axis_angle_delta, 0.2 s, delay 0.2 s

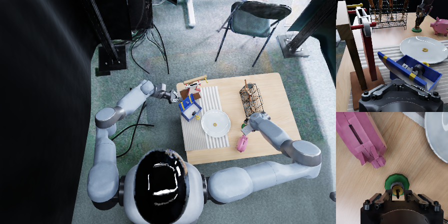R 365 -574 36, 16 -19 -97, 81 59 2, 24. L 537 -143 89, -7 -82 -57, -100 9 0, 0. Camera 33 -9 1393, 31 -2 -95, -2 -100 1

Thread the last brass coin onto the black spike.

right position: 0.1 0.0 0.3; rotation: 0.36 -0.93 -0.03 0.2; gripper: 3.8
left position: 0.0 0.0 0.0
